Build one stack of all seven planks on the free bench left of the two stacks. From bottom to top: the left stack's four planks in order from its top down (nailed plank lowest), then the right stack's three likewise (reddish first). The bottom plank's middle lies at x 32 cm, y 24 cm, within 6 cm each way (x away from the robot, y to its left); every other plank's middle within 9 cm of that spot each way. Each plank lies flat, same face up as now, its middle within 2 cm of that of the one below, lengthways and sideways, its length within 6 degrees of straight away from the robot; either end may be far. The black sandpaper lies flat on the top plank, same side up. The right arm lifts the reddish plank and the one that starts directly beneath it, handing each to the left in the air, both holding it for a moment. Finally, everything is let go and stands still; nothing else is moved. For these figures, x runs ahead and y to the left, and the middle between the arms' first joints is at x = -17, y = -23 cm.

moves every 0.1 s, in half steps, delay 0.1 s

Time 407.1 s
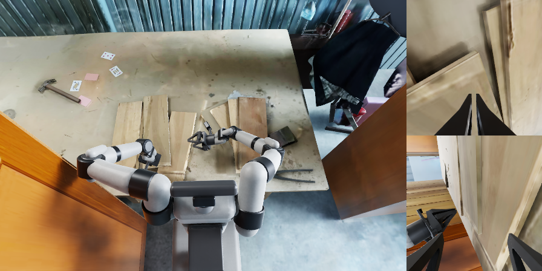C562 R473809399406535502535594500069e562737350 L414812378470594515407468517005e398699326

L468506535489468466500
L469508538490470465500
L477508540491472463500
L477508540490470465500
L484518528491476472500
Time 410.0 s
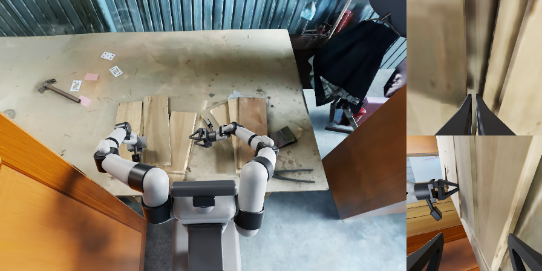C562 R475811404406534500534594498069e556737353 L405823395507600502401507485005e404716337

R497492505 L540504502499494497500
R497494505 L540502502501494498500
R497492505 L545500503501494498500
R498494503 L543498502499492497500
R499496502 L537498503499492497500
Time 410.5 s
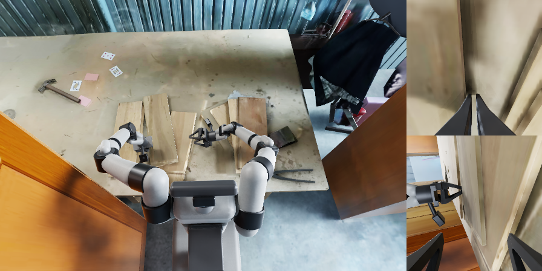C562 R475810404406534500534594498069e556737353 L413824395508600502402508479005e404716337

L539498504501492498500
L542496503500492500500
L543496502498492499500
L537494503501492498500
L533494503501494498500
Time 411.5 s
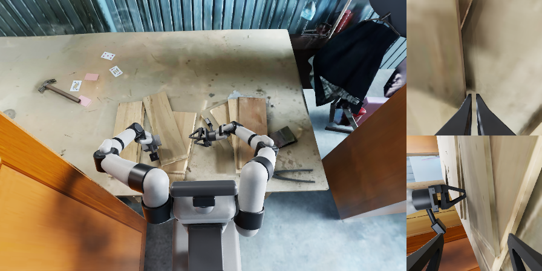C562 R475810405406534500534594499069e556737353 L423823396508600503405508469005e404715337

L512498500
L512498500
L510498499
L505498499
hold
hold
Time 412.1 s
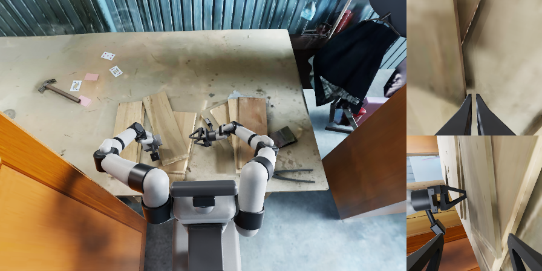C562 R475810405406534500534594499069e555737353 L425823396508600503405509470005e404714337

hold
R491510504500496500500 L500500496500498500500
R482518508500494500500 L500500493500496500500
R482524503 L499498490500494500500
R487524495 L495498488500494500500
R499524495 L502498492
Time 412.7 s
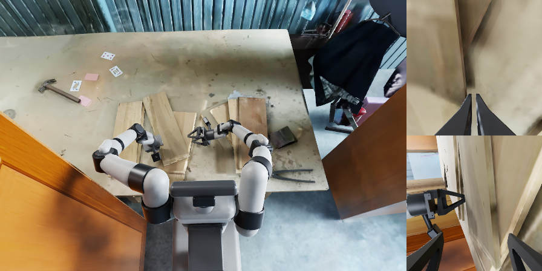C562 R472812407406534498534594501069e550738355 L426823395509600504406510467005e403714336

R502522492 L508498498
R500514493 L518498508
R499508495 L528498511
R499508495 L535498515
R500508496 L539498516
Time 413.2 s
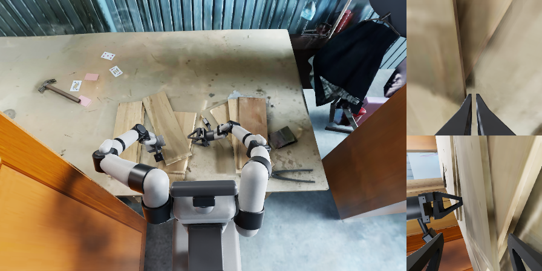C562 R472814407406534498534594501069e549739355 L430823395508600503406509466005e404714337

R500508496 L535498515
R500506496 L537498516
L538498517
L540496518
R498500496 L546496520
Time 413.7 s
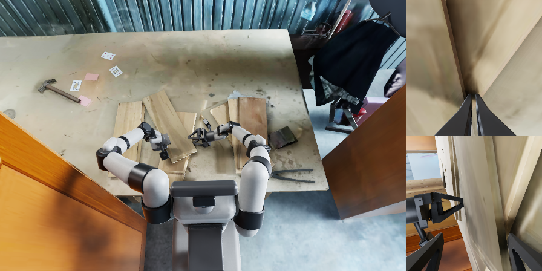C562 R473815407406535499535594500069e548739355 L436823397505600502406506466004e406715339

R495498497 L548496521
R495494497501498505490 L525482512
R498494499505498507490 L492472502
R503496499507500511478 L480432498500508504500
R508498502510500510484 L472398500499518509500
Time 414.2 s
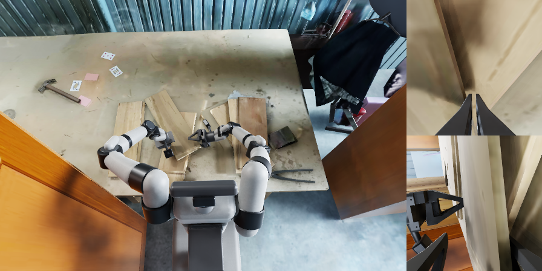C562 R472815405405530497530595502051e548740355 L441817398507600502405508468004e407711339

R511498504510500510477 L468364507501526514500
R518500505510500510485 L458352508501530519500
R518502505508500509478 L462348506501532519500
R517502507508502507486 L466350506501532519500
R516500509507504504488 L471370506500528516500
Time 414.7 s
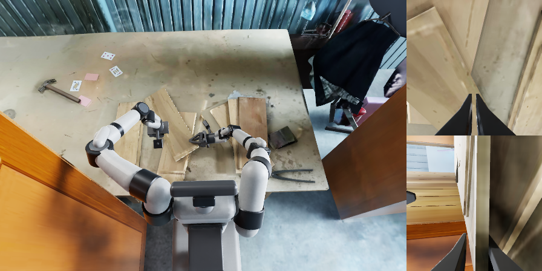C562 R472814404402521497520598508016e549742354 L435786398495600500400495493004e406694335

R511496509505502503495 L477390508500524512500
R509494508503502502489 L482442508500510507500
R507492508502502501490 L489482507
R504478509504502500490 L494500503
R504462509507502500490 L491502499
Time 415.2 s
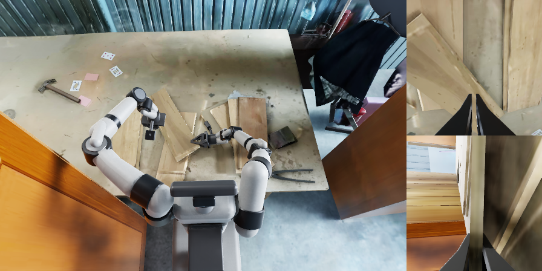C562 R473814403402520497519598509010e552741353 L432768399489599501401488507004e408685333

R500442512510502499490 L490502501
R497430517512504500490 L490502501
R467436509512508500490 L493502500
R445454496510512499490 L496500500
R425472478505514499490
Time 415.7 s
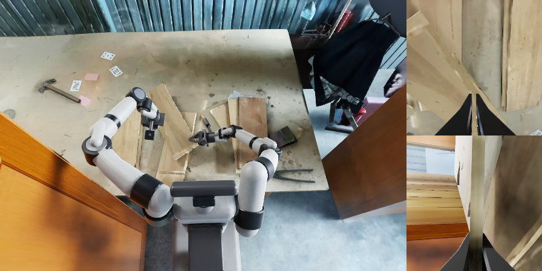C562 R468804401403523502523596514010e559740350 L432768399488599501401488506004e408685333

R414480469502518501490
R408484468502518501490
R406484467502518501490
R399478467502516501490
R395472465502516504490
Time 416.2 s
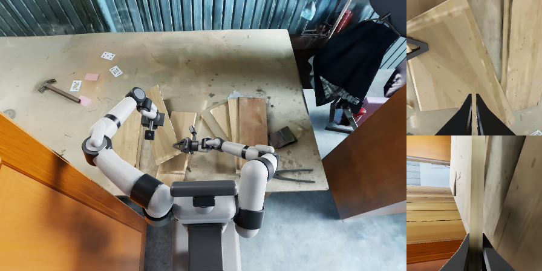C562 R446804391405526516528595511010e556747347 L431768399488599501401488506004e408685333

R394474464503516502490
R396476464503516502490
R396476461503514502490
R396472461503514502490
R395474465504516500490
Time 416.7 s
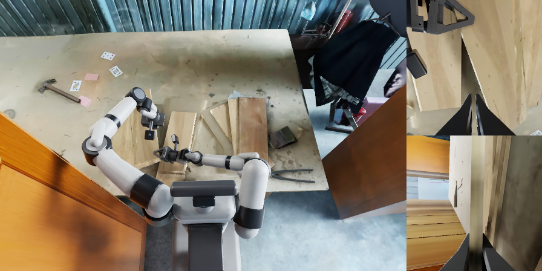C562 R421802380408528528531595507010e542756344 L431768399488599501401488506004e408685333

R397478466504516500490
R407482470503514502490
R414484469503512502490
R444500484503510502490
R470512496502506501490e463496497
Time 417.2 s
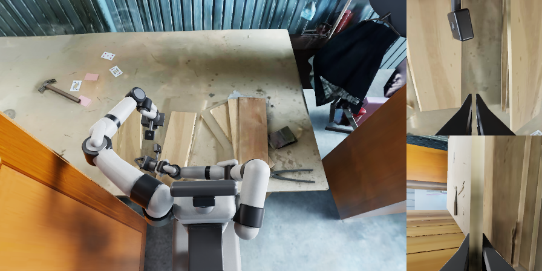C562 R401803371412529538533594504010e524762339 L431768399488599501401488506004e408685333

R491518508e481490505
R496516511
R495496513504502505490
R492484509
R493484508
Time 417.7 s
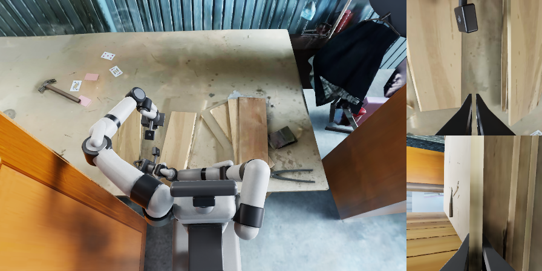C562 R400809371413530539534594504010e520762339 L431768399488599501401488506004e408685333

R495484509
R495484509
R496486507
R497490505
R498492503
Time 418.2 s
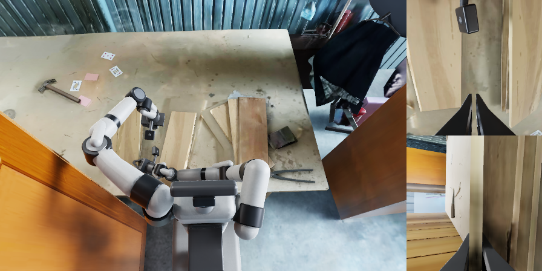C562 R400807371413529539533594504010e520762339 L431768399488599501401488506004e408685333

R499494502
R499496502
hold
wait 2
R499506506501496503490
R497514510502492504490
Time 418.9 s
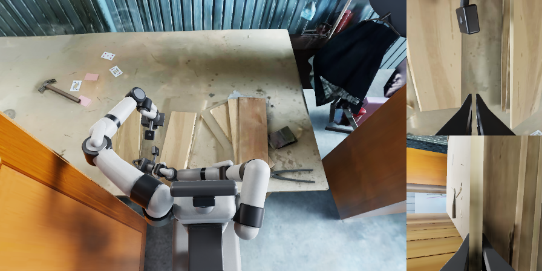C562 R399806372412527540531595505010e520762339 L431768399488599501401488506004e408685333

R499524506499494502490
R502528501
R500518496497500498514
R499510495
R498508492
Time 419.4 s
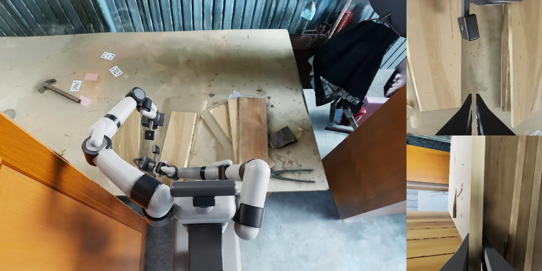C562 R398808374411525538530595506022e519761339 L431768399488599501401488506004e408685333

R505516491495498497490
R507520492495498497489
R508520493495500497494
R507518495
R506516494
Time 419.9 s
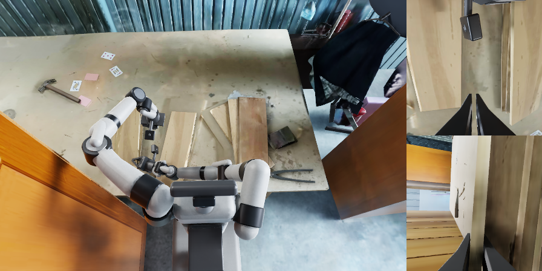C562 R398808374411525537529595506012e518761339 L431768399488599501401488506004e408685333

R505512496
R504510498499500497518
R505506499499500497518
R503504502491506492521
R501504505485512487513
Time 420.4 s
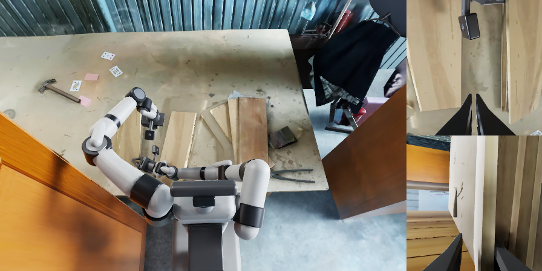C562 R399811373412529537532595503035e518761339 L431768399488599501401488506004e408685333

R499498506481514485518
R493488508481514489512
R491484508481514489517e476478514
R493490508482516487512e475474516
R494488510486514485518
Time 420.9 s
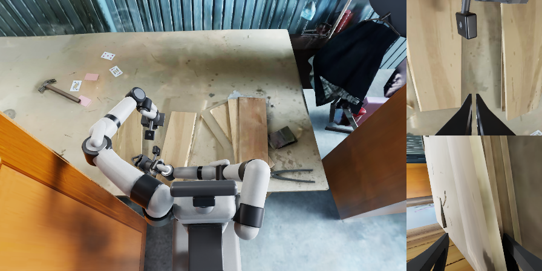C562 R400812374422548541544588481063e515760340 L431768399488599501401488506004e408685333

R497492512483516486512
R498494511491510492506
R496490507
R492492502
R485494498
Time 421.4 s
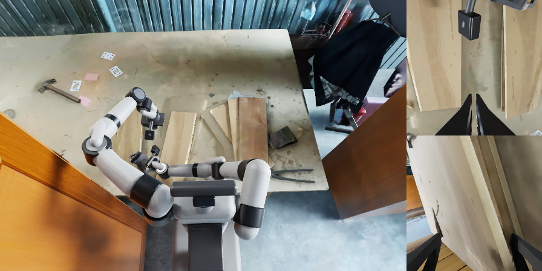C562 R400812375428556541548583471075e511757341 L431768399488599501401488506004e408685333

R479492500
R479490500
R499484502
R515480502
R538464499507500508500
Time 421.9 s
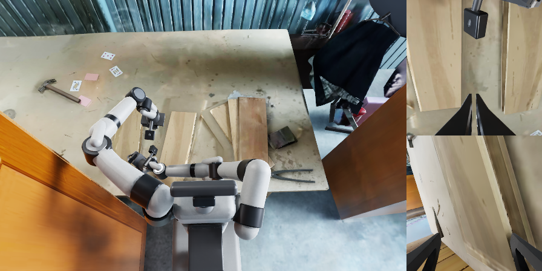C562 R396808374427554541546584472075e512756341 L431768399488599501401488506004e408685333

R558464499511500513500
R591486518509500508500
R612502541506502501500
R627512564 L500532507499502497500
R631514566503500499500 L498564515500504493500
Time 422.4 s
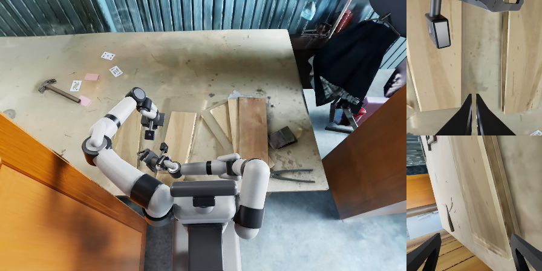C562 R417803379423546544540589476075e533755345 L431769400489599502401488507004e408688335

R633516565 L498608520497506489500
R635516566 L500632523496508486500
R632514567 L503642523497508485500
R632512564501500498500 L505642519495508485500
R632510564501500498495e582474478 L505624515494506487500
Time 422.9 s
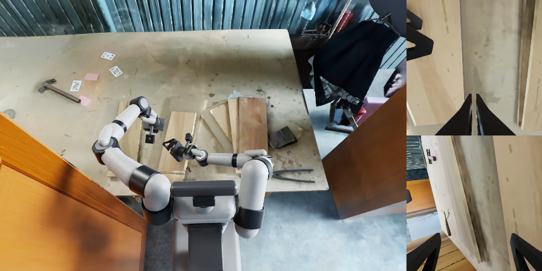C562 R448806394422546543540589476075e557748345 L429799408499600502401498512004e409707342

R633508565502500497495e575478474 L511608509495506488500
R612518550 L514584504498504492500
R590530531 L511568502
R553530521 L508548502
R520522514e501522487 L508536502
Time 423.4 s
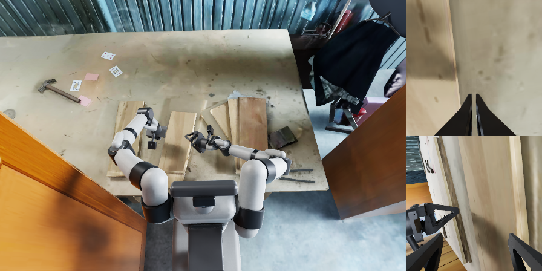C562 R472809405422547542541588477070e569744341 L429818409503600499401503515004e414722347

R503514502e498524487 L507518504
R501512494 L507504504
R500508493 L504498505
R500504496 L503498506
R499504497 L503496506
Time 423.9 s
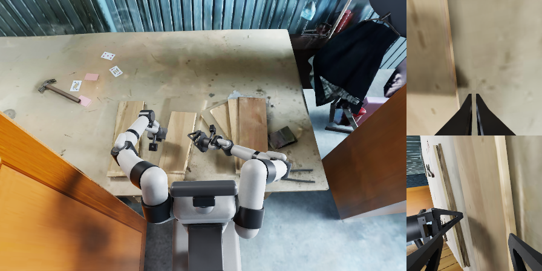C562 R474811406423546544540589477070e570746340 L430822409504600499401504515004e415725348

R499504497 L501496505
L502498504
hold
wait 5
R499514497 L504510500
R499528495500498500500 L509520501
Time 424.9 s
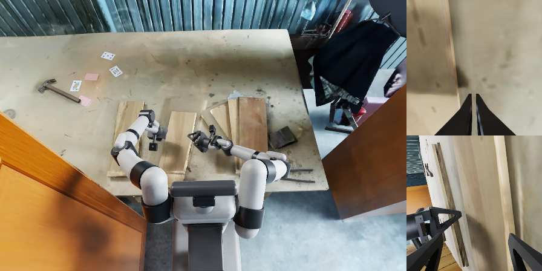C562 R473812406423547543541588477070e569747340 L430822410504600500401504515004e416725348

R495526497 L512520500
R491514499 L512518495
R484502504e488522493 L512508495
R481500505e488524493 L514502496
R486502504 L517502494
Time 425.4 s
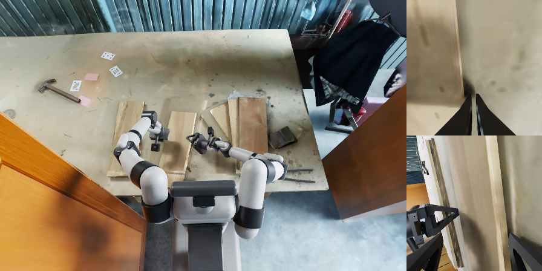C562 R471816406423547543541588478070e567750339 L433824410504600500401504514004e417727348

R487502502 L519502495
R495504504 L517502494
R496504502 L517502494
R498502496 L517502487
R498500492 L515502481
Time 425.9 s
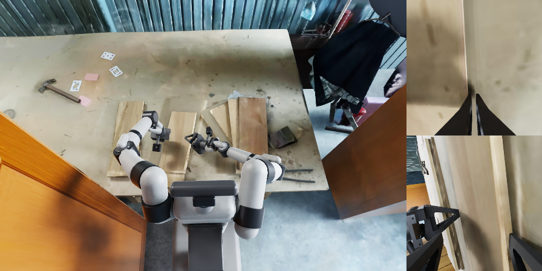C562 R469817406422547542541588478070e565752339 L433824410502600502401502514004e416726347

R498500480499498502500 L515502470498500496500
R497500473499496502500 L515502465497498498500
R497500473499496502500 L515502462496496495500
R498498471499496502500 L515502462
R496498470499494502500 L514504460498498496500
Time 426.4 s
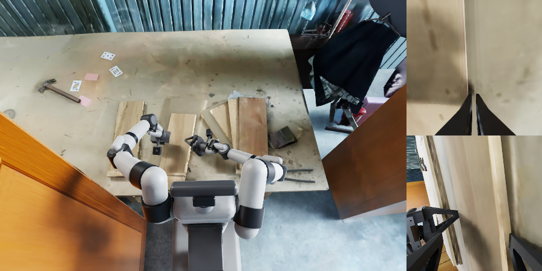C562 R470817401422547540542588478070e567751338 L433824404502600502401502511004e411724344

R496498470 L513504461
R497498473502496501500 L513504461497498498500
R496498470 L511504460495496497500
R496498470499496502500 L514504460495496497500
R497498468 L512504459
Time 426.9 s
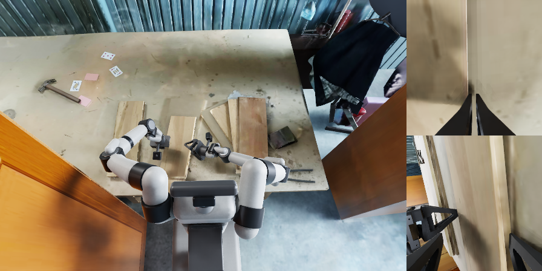C562 R469817394421548538543588479070e569751336 L433824397502600502400502508004e406721339

R498498471499496502500 L514504460498498496500
R496498470499494502500 L512502459
R497498473 L512502459495496497500
R496498470501496503500 L511504456495496497500
R496498470501496503500 L514502460
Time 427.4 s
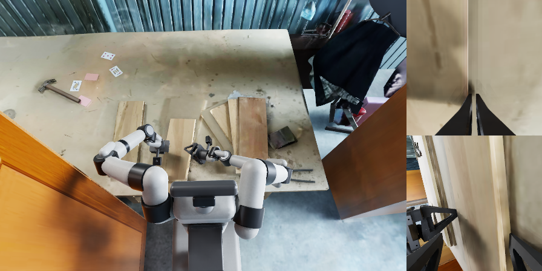C562 R469818388420548535544588481070e572750334 L433824390502600503400502505004e402719335

R497498468499496502500 L513504457495498497500
R497498468498496503500 L513504457495496497500
R497498468499494502500 L512504459495496497500
R498496471 L511504456
R495496472501496503500 L511504456495498497500
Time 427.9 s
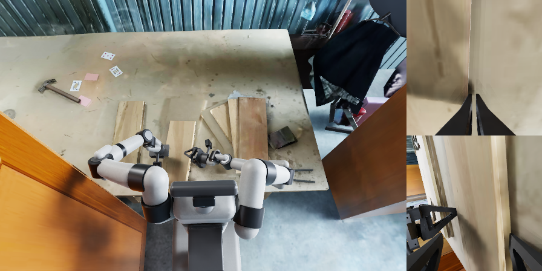C562 R469818382419548532545587482070e573750333 L433824383502600502400502502004e399716331

R498498480 L511504460
R496498484500498504500 L512504463497498498500
R497496489 L513504473
R498496492 L513504477495500497500
R497496494 L513504482493500496500
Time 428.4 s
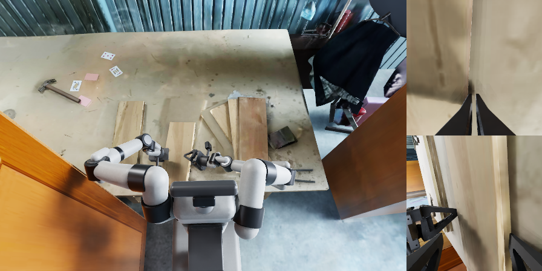C562 R469818379418548531545588483070e574749332 L433824380502600503400502500004e397715329

R496496495 L513504482495500497500
R503490495 L505500482495500497500
R510486494 L497496485495500497500
R517476498 L487488490
R526472503 L477480496
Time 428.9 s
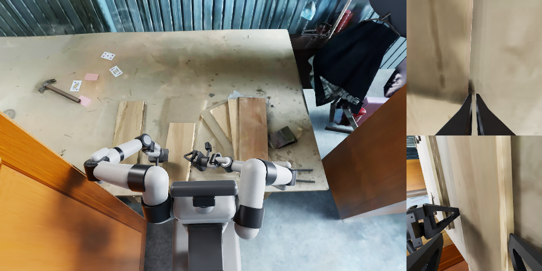C562 R470815377417547531543588483070e576748331 L433824377503600501400503501004e397713328

R526480478499496502500 L478440518501502503500
R521486455501492503500 L486402536500502507500
R512494424501486505500 L497376554503502511500
R509498413503484506500 L497370561505504512500
R506500405501484505500 L498370559503504511500
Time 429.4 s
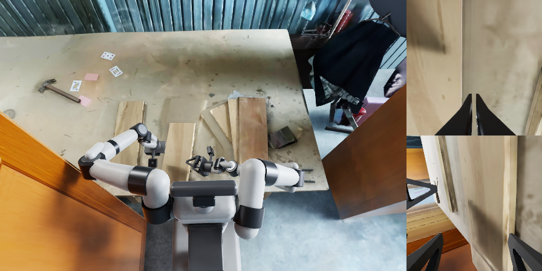C562 R473812364413543524541590488070e582743327 L431802384498600499400498502004e398703328

R506502402499484506500 L500370560504504509500
R505500406500486507506 L496370560505502512500
R507500407501486505506 L495370557503502511500
R505500404500484507505 L499390550504504509500
R505498411502486508500 L501410542505502507500
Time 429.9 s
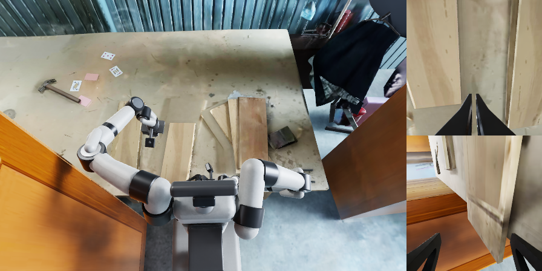C562 R473812336408538509537593494076e585741321 L431772396490599501401490506004e403691331

R507502416503486506500 L501452522
R505504415501486505500 L497484510
R504518449501492503500 L496498500
R504532477 L494500499
R507538500 L493500500
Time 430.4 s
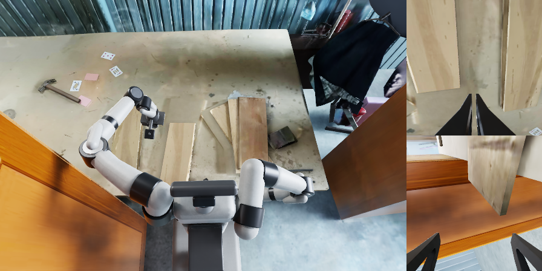C562 R474816318406535499535594498076e586742317 L432766399489599502401489506004e406687332

R501530505 L495500501
R498516511 L495500501
R499506509
R499502509
R499502509
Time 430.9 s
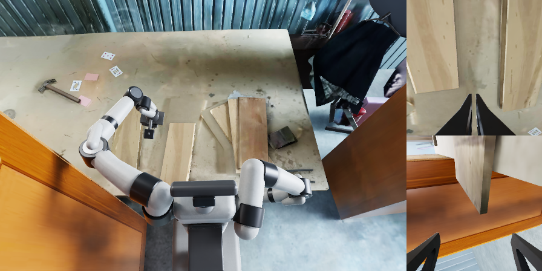C562 R474819318406535499535594498076e585744317 L431766399488599502401488506004e406687332

R499502509
R502502508
R503502506
R502502504
R502502504
hold
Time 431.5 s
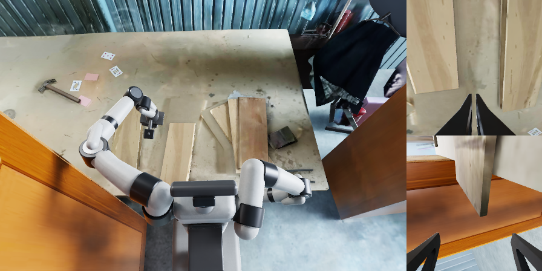C562 R474819319406535500535594498076e585745317 L431766399488599502401488506004e406687332

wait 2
R493500508502502501500
R486502513502504501500
R476504518501508503500
R469504517499510502500
R468504516497510501500
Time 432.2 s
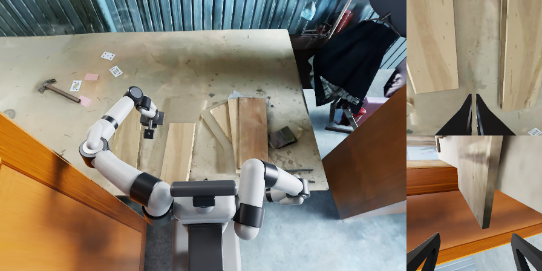C562 R470820323406533505533594499076e583748317 L431766399488599502401488506004e406687332

R466504515497508498500
R464504511
R460502505
R460502502
R460500502
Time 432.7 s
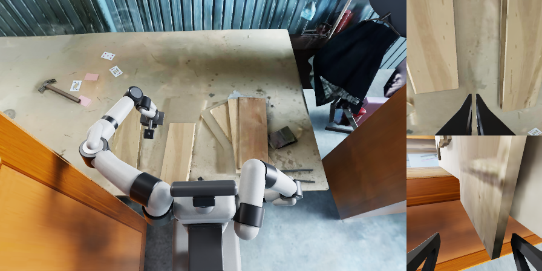C562 R462820326406533508533594498076e579754318 L431766399488599502401488506004e406687332

R467500502
R472500500
R487502499497502501492
R498500499498502503492
R505496499499502506477
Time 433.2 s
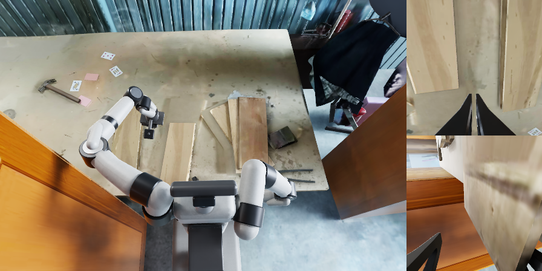C562 R457820326406533508533594498071e575757318 L431766399488599502401488506004e406687332

R504492498498502511482
R505492499498500511474
R507492500499500509483
R507492500499500509475
R505490499499500509484
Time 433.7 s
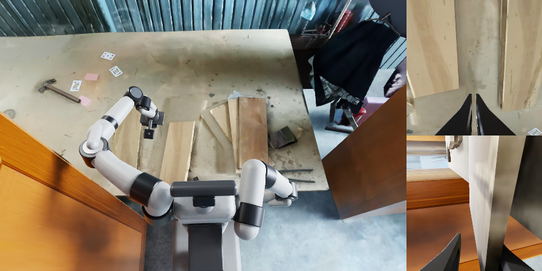C562 R457818326404524510524597498023e576757318 L431766399488599502401488506004e406687332

R504492498499500506484
R502492497500500504492
R500492496499500502489
R499492495499498502490
R498480503500498500491
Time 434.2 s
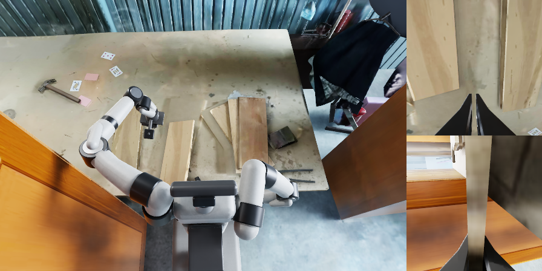C562 R458818327403522510522597498010e577756318 L431766399488599502401488506004e406687332

R497468512
R494450527503500499491
R492440537504500498491
R480434546505496499491
R474440550505492499491
